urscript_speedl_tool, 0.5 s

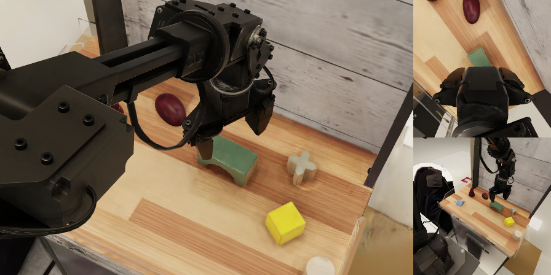R 23 527 328, 1 100 2, 87 -2 50, 51. Camera 601, 0 85 52, 100 0 0

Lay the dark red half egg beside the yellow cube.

speedl(in_tool([0.124, -0.018, 0.020, -0.01, 0.00, -0.05]), a=5)
rq_move(0)
